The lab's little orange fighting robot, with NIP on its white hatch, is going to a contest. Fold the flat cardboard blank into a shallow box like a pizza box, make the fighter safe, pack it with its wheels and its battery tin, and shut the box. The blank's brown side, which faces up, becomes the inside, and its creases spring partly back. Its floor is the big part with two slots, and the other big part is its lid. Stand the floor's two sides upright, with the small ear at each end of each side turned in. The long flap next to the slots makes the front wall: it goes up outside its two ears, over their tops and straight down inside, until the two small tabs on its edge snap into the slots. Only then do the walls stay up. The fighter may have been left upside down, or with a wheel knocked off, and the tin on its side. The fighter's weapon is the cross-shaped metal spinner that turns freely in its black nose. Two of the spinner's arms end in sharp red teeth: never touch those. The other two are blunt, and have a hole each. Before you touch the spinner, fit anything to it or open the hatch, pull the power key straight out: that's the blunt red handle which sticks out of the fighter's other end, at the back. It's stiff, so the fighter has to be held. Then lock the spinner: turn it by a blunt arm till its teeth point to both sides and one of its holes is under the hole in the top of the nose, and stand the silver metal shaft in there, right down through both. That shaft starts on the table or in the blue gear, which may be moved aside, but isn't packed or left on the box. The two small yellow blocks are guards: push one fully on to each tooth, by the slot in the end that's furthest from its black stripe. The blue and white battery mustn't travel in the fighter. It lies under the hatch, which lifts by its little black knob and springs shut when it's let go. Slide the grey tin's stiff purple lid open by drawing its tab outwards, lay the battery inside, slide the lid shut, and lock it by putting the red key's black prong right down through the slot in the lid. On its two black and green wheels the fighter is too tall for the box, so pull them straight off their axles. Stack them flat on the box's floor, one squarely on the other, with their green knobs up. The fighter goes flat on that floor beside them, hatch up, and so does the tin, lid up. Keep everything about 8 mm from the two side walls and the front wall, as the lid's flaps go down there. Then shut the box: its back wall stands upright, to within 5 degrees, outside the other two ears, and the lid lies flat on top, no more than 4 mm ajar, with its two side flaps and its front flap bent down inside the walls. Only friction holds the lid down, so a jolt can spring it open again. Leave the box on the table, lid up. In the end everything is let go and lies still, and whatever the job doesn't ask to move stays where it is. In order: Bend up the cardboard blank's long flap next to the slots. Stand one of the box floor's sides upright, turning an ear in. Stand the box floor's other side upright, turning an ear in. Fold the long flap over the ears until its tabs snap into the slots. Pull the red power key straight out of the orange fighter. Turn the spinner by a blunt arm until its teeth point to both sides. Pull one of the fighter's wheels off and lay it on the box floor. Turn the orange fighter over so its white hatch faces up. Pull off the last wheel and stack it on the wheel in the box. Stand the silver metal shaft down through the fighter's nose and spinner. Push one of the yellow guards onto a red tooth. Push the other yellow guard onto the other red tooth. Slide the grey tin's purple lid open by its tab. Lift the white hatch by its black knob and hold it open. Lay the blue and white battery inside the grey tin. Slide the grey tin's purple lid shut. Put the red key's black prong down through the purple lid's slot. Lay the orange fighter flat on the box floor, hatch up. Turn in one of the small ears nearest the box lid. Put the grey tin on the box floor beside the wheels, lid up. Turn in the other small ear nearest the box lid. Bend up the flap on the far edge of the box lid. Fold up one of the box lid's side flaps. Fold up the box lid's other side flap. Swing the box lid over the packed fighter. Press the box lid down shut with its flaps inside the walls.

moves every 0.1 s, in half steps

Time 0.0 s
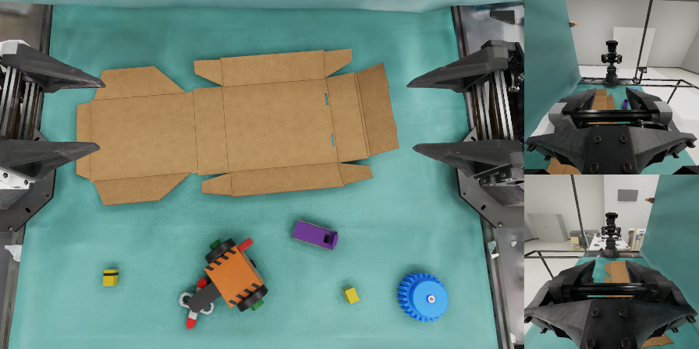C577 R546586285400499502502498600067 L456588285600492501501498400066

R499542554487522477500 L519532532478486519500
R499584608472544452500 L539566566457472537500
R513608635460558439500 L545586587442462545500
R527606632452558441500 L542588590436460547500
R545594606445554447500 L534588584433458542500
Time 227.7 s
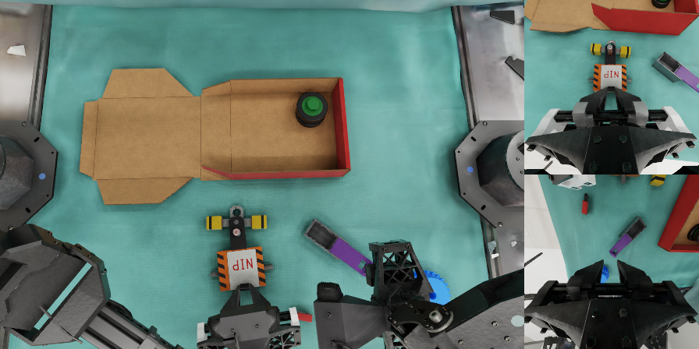C577 R546638236500599517487483598029 L498658235491570571599500513015

L504498505500498500494
L504500505500498500494
L504498505500498500494
L503498503
hold
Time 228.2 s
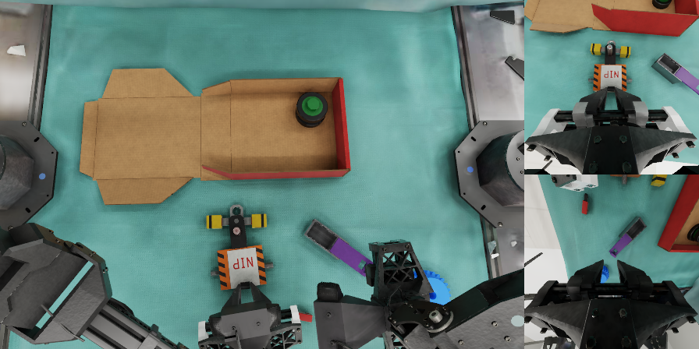C577 R546638236500599517487483598029 L499658235490570570599500514015

hold
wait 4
L500490500482502497490
L498482501467504495490
L497472505448502492490
L496462509439502490490
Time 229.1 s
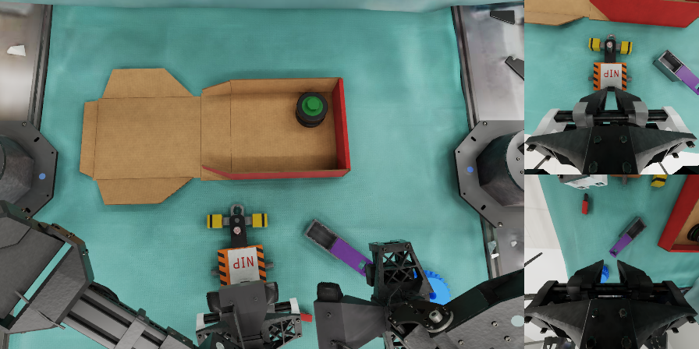C577 R546638236500599517487483598029 L499656236493583555599500513015

L496456516428500487490
L495456518423500486490
L494458524420498487490
L493464527420498487490
L494468531419498486490
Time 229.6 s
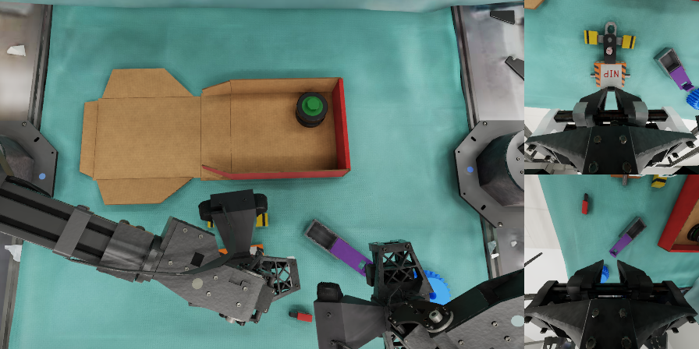C577 R546638236500599517487483598029 L498646242501600500599499512015

L492472531419496486490
L493480535420496487490
L492484538420494489490
R449506502 L493492535424492490490
R395510505 L495496535427492492490
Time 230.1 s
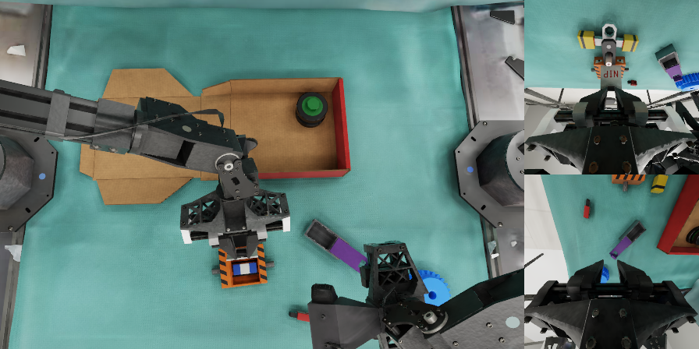C577 R542638236499599516487484598029 L497642252509583445599496512015

R361520514 L494502531440494494490
R353522517501500498500 L491510526452494499490
R354522512 L491514519471494502490
R355522508 L491516519484496502490
R365524509 L488522518493498504490
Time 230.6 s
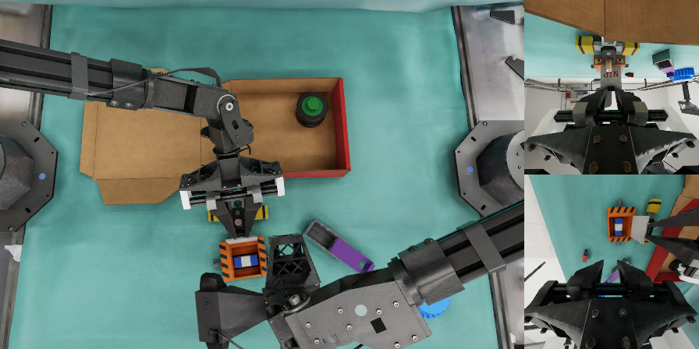C577 R513641238500599516487484598029 L496642260513567427599496515015

R376526510 L491524519
R417538507 L490530517
R454546505 L490530515
R481532499 L491526505
R493516496 L492522494
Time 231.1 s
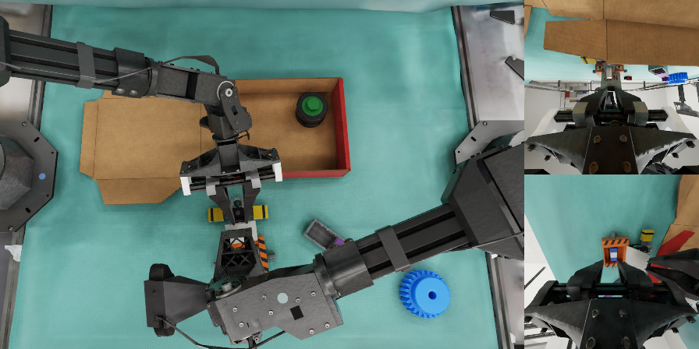C577 R496649241501599517488484598029 L496644266514567427599497516015

R496502495 L491518490
R498500494 L492516488
R499500496 L492516488
R499500496 L492512488
L495506489
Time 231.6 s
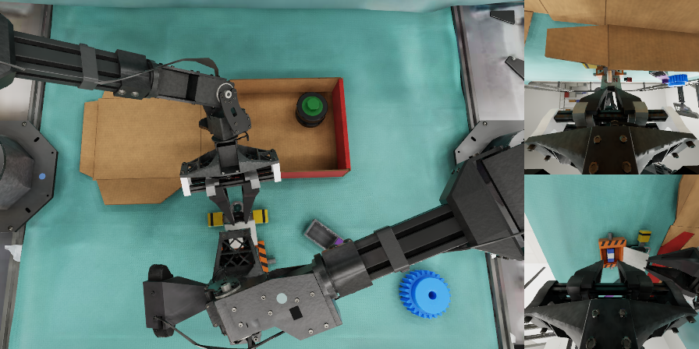C577 R495649240501599517487484598029 L495646266514567427599497516015

L495502491
L495502491
L496502493
L496502495
hold
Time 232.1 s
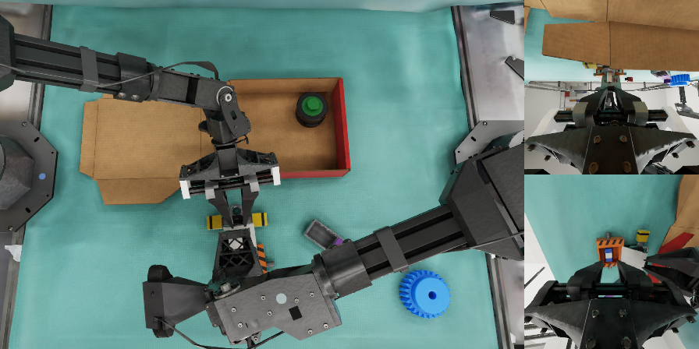C577 R495649240501599517487484598029 L495646264514566426599498516015

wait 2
R504512501500496500500
R506524507
R509536510502496499500
R509536510
R507522509
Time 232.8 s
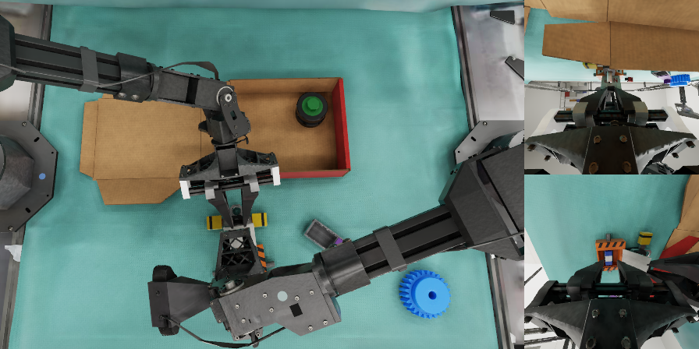C577 R495654241499599517485483597029 L495646264513566426599498516015

R507524509
R506526507
R507528509
R507522509
R507520509
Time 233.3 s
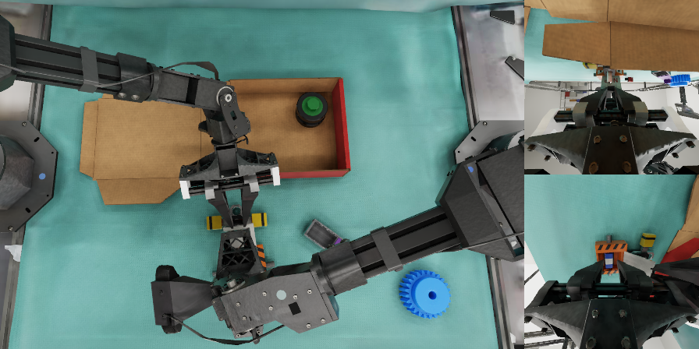C577 R495657241498599516484483597029 L495646264513566426599498516015

R507522509
R507524510
R507524510
R507520510
R507514509
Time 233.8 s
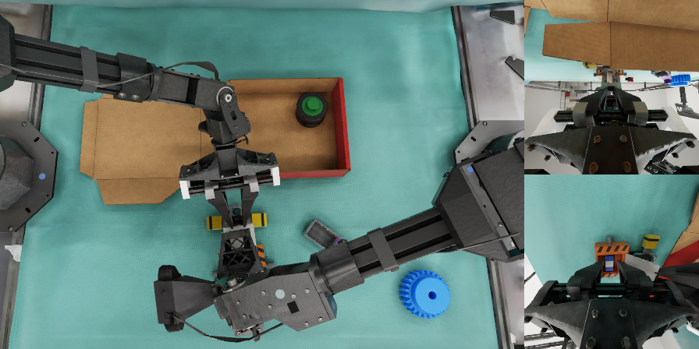C577 R495660241498599516484483597029 L495646264513566426599498516015

R507510509
R507510510
R507508509501500496479
R507508509501500496479
R504506507499502498489
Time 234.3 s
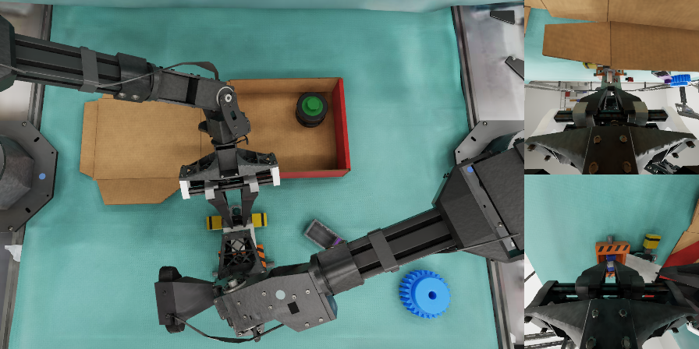C577 R496660241499599516483484597011 L495646264513566426599498516015

R503506510
R503506510
R503506510
R503506510
R503506510
R502506508
R503506510
R503506510
R503506510
R503506510
R503506510
R503506510
R503506510
R502500508497502497504
R502496508493502498500
R504494507491502496514
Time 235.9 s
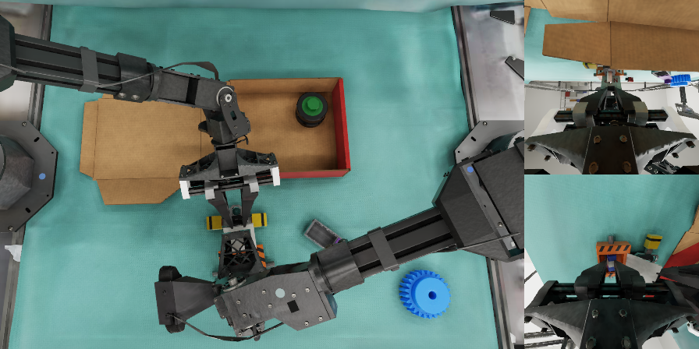C577 R496660240499599514483486598016 L495646264513566426599498516015

R503490510491502496511
R501490510493502498506
R500490508
R500490508
R499488504
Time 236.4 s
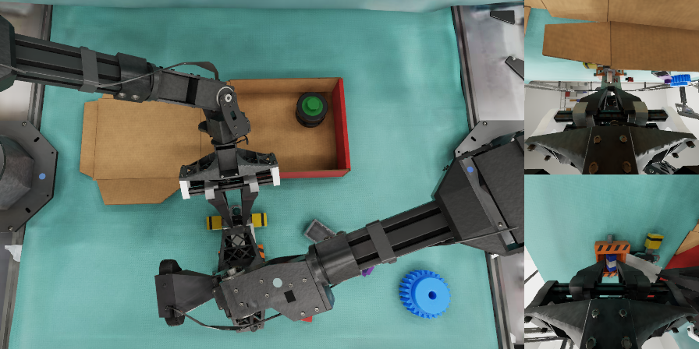C577 R496660241501599511483489598024 L495646264513566426599498516015

R499488504
R499488502
R498488501
R498490501
R496494501
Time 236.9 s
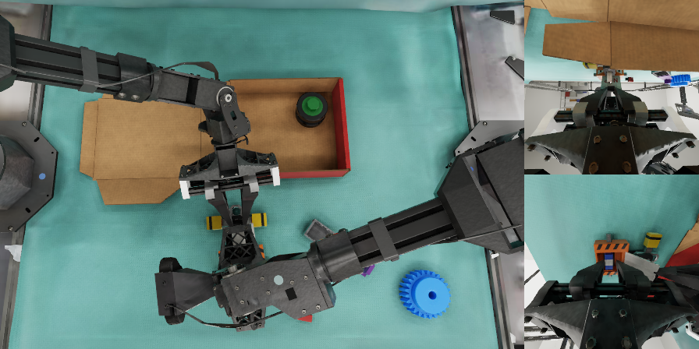C577 R496659241501599511484490598024 L495646264513566426599498516015

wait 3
R499500498
R498498492
R500504494
R498510494
R498514494
R498518494
R501518496
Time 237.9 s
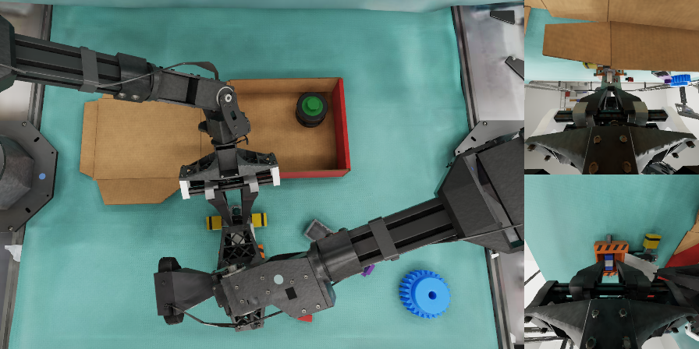C577 R496659241500599510484490598024 L495646264513566426599498516015

R503518497
R505518496
R506518498
R506518498501500496483
R506516498501500498483
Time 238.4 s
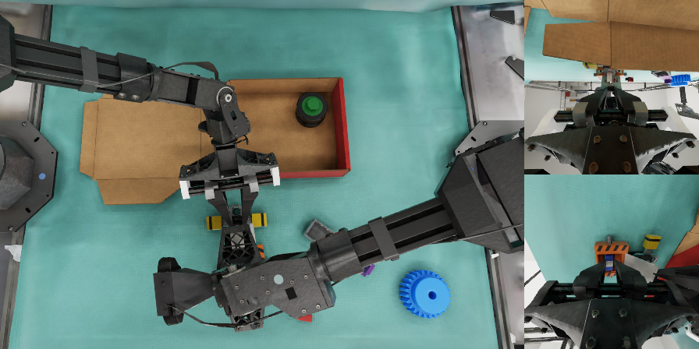C577 R496659241499599510484490598011 L495646264513566426599498516015

R506516498501500498491
R504514499
R504512499
R504512499
R504510499
R504510499
R504510499
R504510499
R504510499
R504510499
R504510499
R504510499
R504510499
R504510499
R504510499
R504500499
R504490499
R503488497501500498507
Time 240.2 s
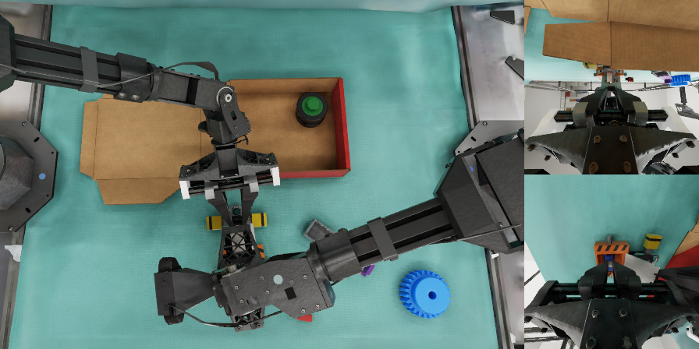C577 R496659241500599510484490598005 L495646264513566426599498516015

R501482496501500498507
R496484495500500500517
R494486493499500502513
R494490493499500502507
R494490493
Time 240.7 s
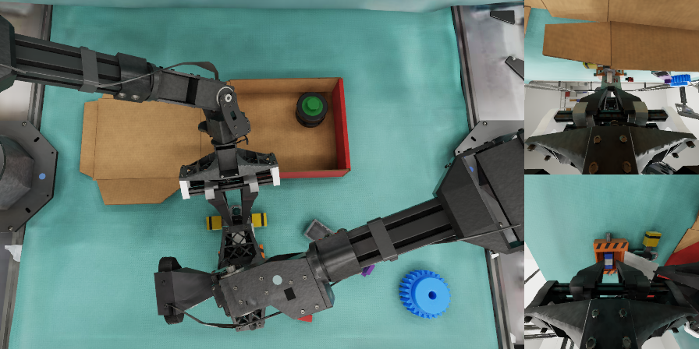C577 R497658242502599511484489598023 L495646264513566426599498516015

R494490493
R494490493
R496492495
R499494496
R499496496
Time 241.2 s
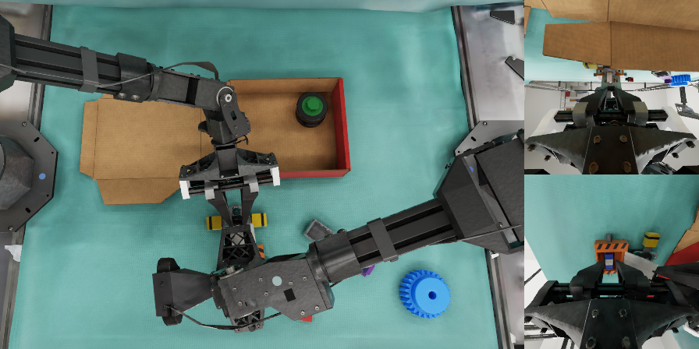C577 R496658241501599511484490598023 L495646264513566426599498516015

R499496498
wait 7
R500502500
R500508500
R500512500
R502516499
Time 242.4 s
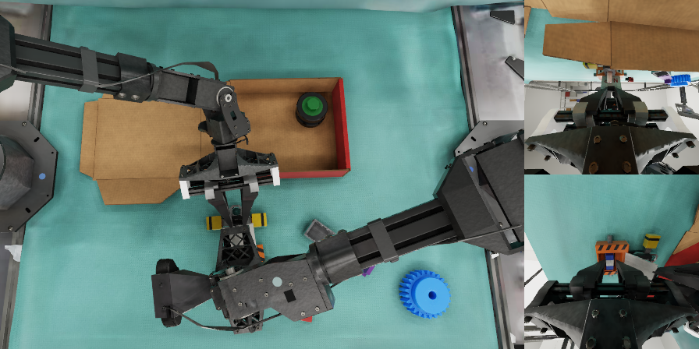C577 R496658241500599510484490598023 L495646264513566426599498516015

R504520501
R505524503
R507524502
R509524504
R509522504
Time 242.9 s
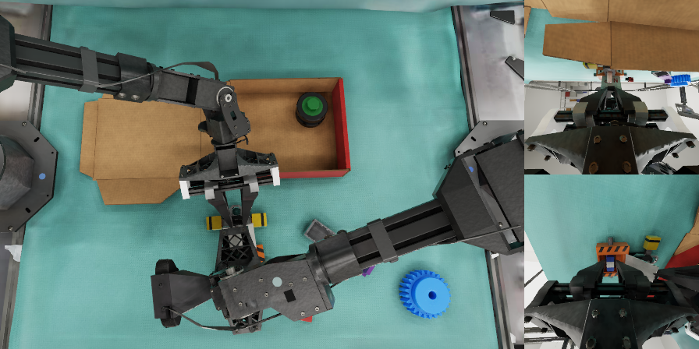C577 R495658240499600510484490598023 L495646264513566426599498516015

R509520504
R509520504
R507516502
R504508501
hold
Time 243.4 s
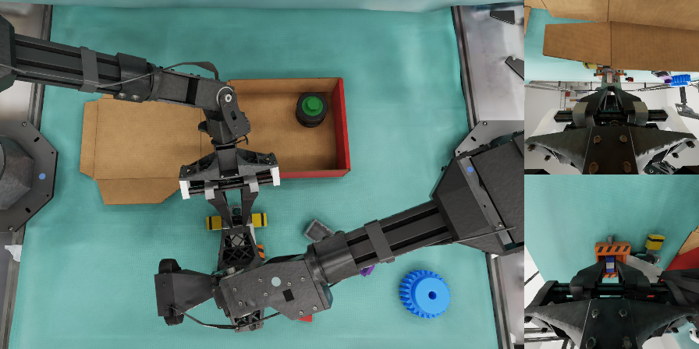C577 R496661241501599511484490598023 L495646264513566426599498516015

hold
hold
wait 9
R500502500500500500484
R501502502500500500484
R500500500500500500491
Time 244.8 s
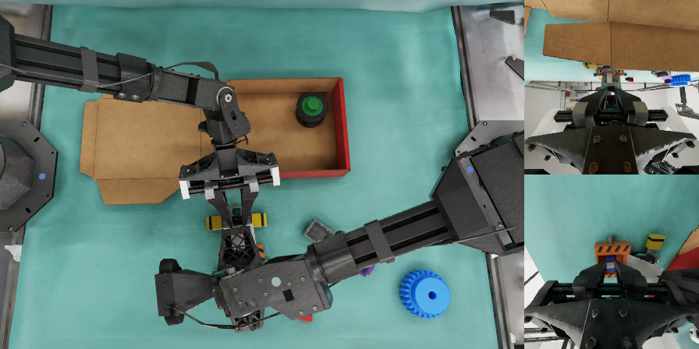C577 R496661241501599511484490598017 L495646264513566426599498516015

R498500501500500500491
R500500500500500500491
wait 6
R498480501
R500464500
R500438494
R500414492
R509410495499472502490
R522418498497446503490
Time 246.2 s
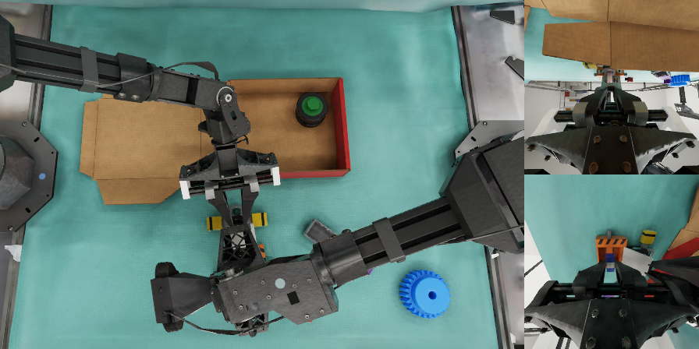C577 R498652241503599512474489596017 L495646264513566426599498516015

R535442507496418501490
R546460516496404501490
R551472519496400499490
R554476522496398499490
R552478523496398499490
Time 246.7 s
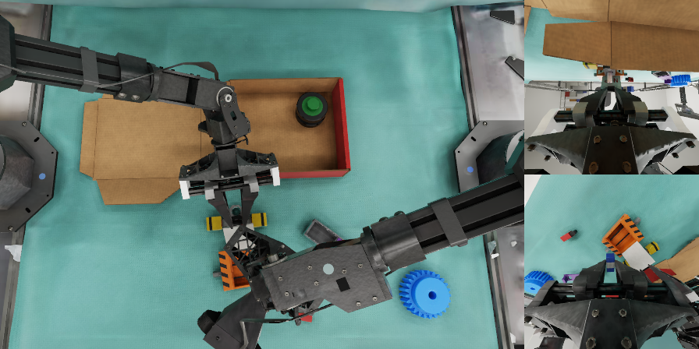C577 R511648246497599510414493551017 L495646264513566426599498516015

R553482525496400499490
R553482527495400497490
R554484530495400497490
R553486533495402497490
R553488533495402497490
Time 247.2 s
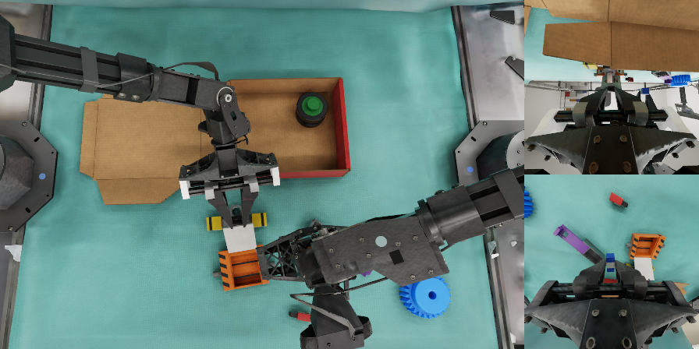C577 R523646252494600504403495478017 L495646264513566426599498516015

R554490530497402497490
R554492530497402497490
R544500525497426497490
R533510520499450496490
R518520514499476498490
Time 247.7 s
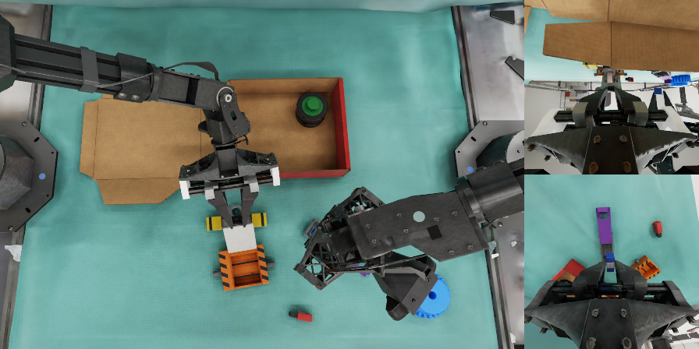C577 R533646259495600499439496421017 L495646264513566426599498516015

R508526508499490498490
R502518506
R504512505
R506512507
R506512507
R504510507
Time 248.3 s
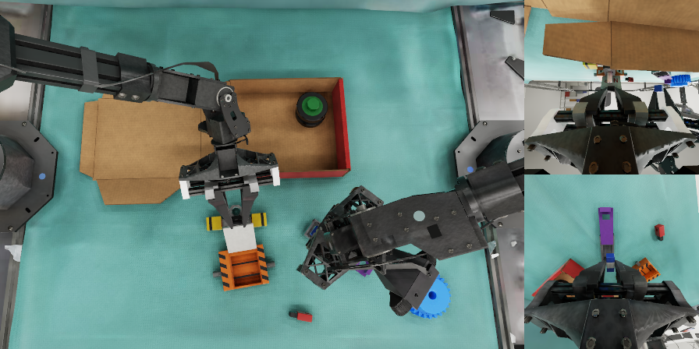C577 R533647260494600498441495419017 L495646264513566426599498516015

R504510507
R504508505
R503504503
hold
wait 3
R502512501
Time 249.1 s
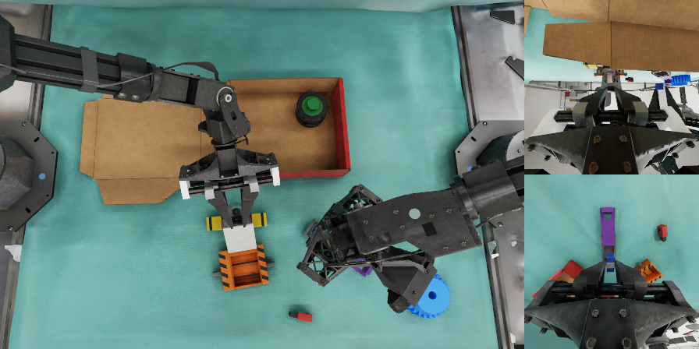C577 R534648260496600499441496419017 L495646264513566426599498516015

R505522505
R501520504
R501518502
R498518501
R498520501
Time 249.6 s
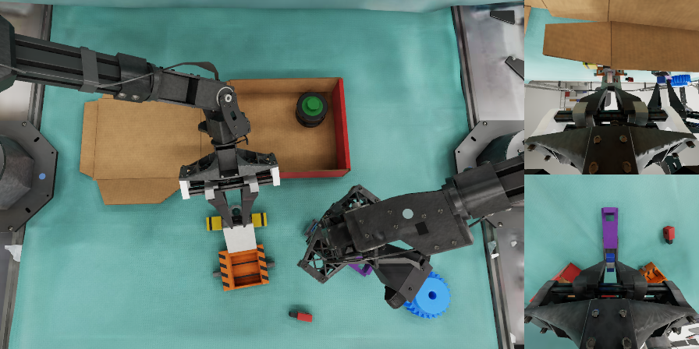C577 R535653261496600499441497419017 L495646264513566426599498516015

R500512500
R498512501
R498514499
R498516499
R500514500
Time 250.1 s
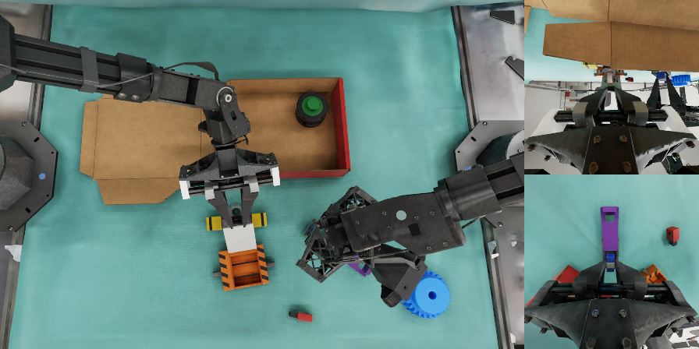C577 R535656261496600499441497419017 L495646264513566426599498516015

R498508501
R498504501
hold
hold
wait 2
R499500498500500500514
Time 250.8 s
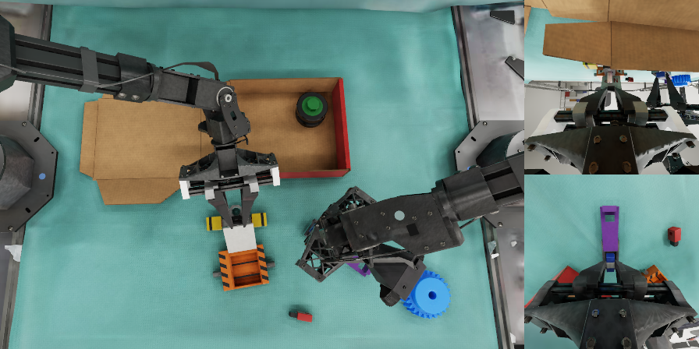C577 R534657261496600499441497419017 L495646264513566426599498516015

R499500498500500500514
R500500500500500500510
hold
hold
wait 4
R508474492501500504500 L503490487
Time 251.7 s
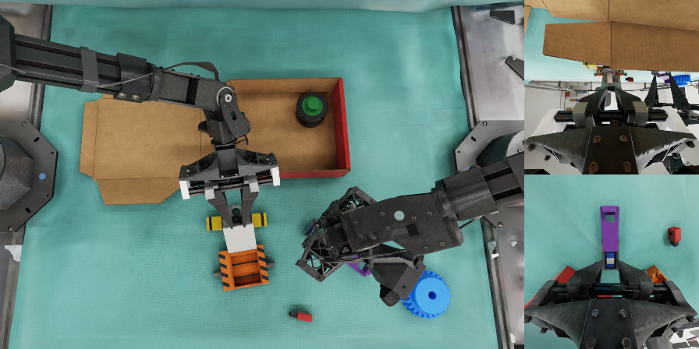C577 R535657261496600499441497420029 L495646264513566426599498516015

R519448486504500505500 L505480474
R551436459515500523505 L504476457
R579442434528498540505 L508470446
R603452415535492550507 L509474443527502501490
R610458411538488552500 L511478443555502505490
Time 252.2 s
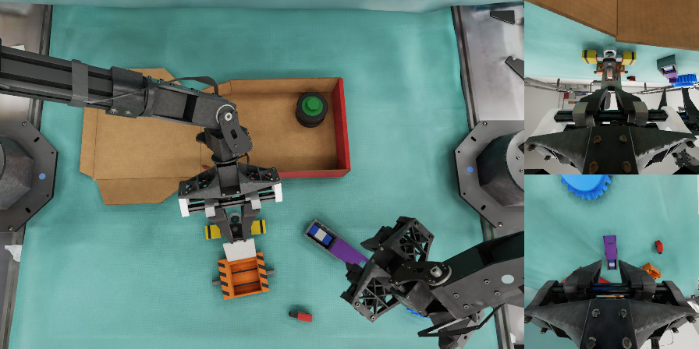C577 R550647250476596516438497422036 L495644257511573433599501517015

R589472431533488545500 L514488440581504506490
R567482450527490538500 L513494436593506507490
R528502480517494522500 L514510440602508507490
R501522502509496510500 L511526445608510509490
R490520509 L509540460612510512490
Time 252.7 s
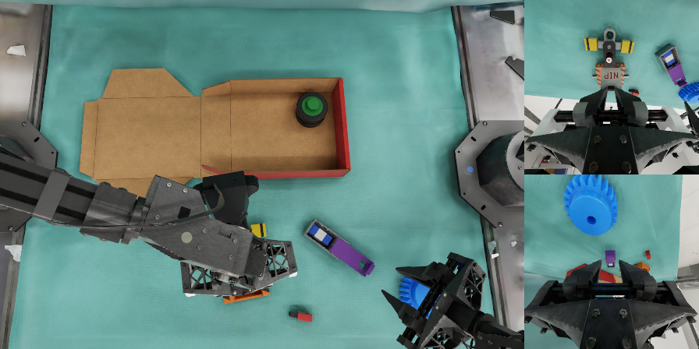C577 R561647242457586528442497419038 L497645240502600496599499515015

R491510507 L508548477615506515490
R497504505 L514544492608502513490
R497504505 L521528494602502507490
R497502503 L518510499563500503490
R497502503 L515494502529500498490
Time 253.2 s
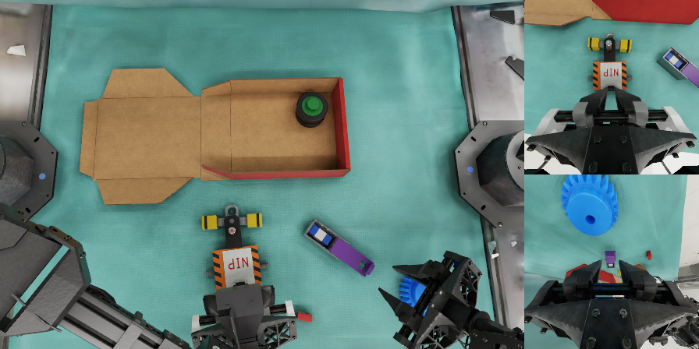C577 R560648242457586528442497419038 L497658235491579560599502512015

L514486504507498494518
L514486506500498494518
L514484504500500494513
L512484505
L511486503
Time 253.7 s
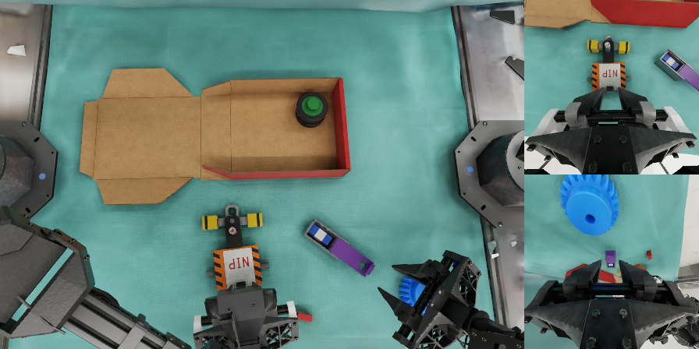C577 R560648242457586528442498419038 L498657235492578562599501511031

L509488502
L507488502
L502492501
L502492501
L505452503
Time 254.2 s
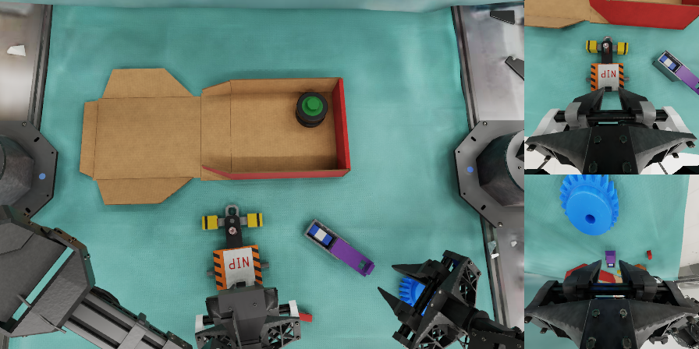C577 R560648242457586528442498419038 L498657235493578562599500512031

L505414503
L517406516497534503500
L526418526496568507500
L536450540494594510507
L542476546495604512507
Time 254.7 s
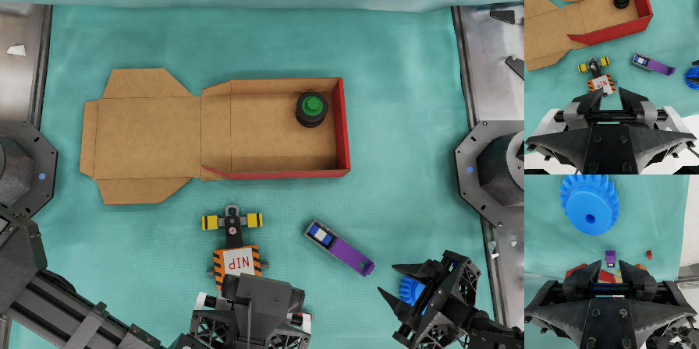C577 R560648242457586528442498419038 L503640239515581557595503469036

L546492551495608512508
L544500552494608510505
L543506548494608510506
L542512546493608510500
L541524542493608512506
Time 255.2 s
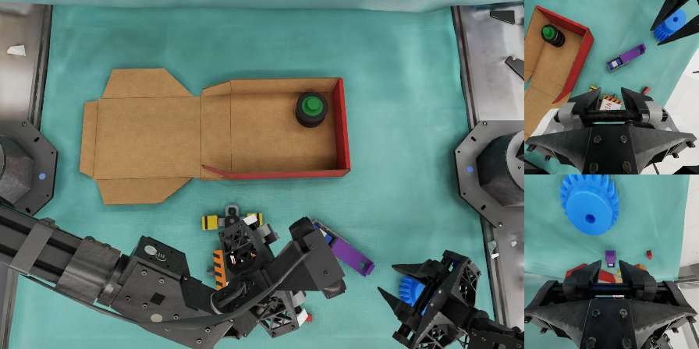C577 R560648242457586528442498419038 L511638250545586525537508407046

L540526545491606511500
L539534541489606512506
L539538541489604512500
L537548535487596512506
L539562526485590513500
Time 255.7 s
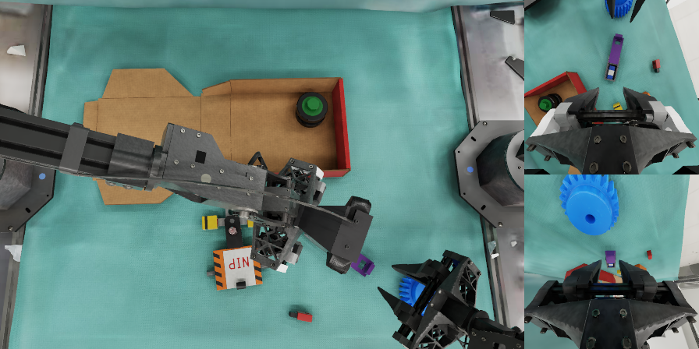C577 R560648242457586528442498419038 L518642262542590487460506408054

L533568505486554510500
L526566490490520507500
L515546481495504504500
L507530481
L505518482
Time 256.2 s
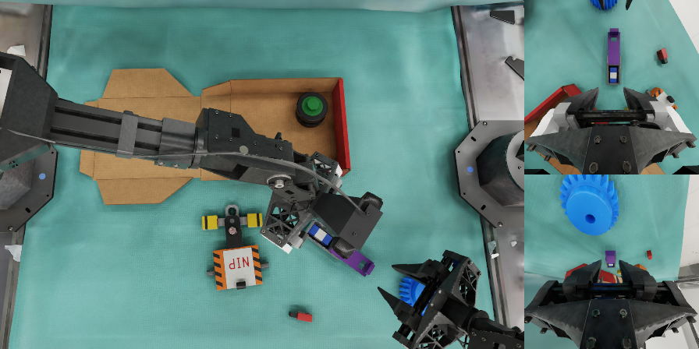C577 R560648242457586528442498419038 L522650266534591475441500419056

L503516482
L503514482
L501516481
L500510485
L500508492
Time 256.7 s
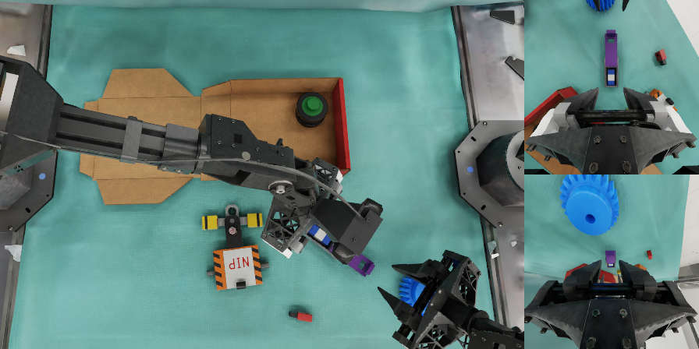C577 R560648242457586528442498419038 L522652264534591474440499420056

L501504496
L502502501
hold
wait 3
R495512504 L503514497
R488524510 L509528493
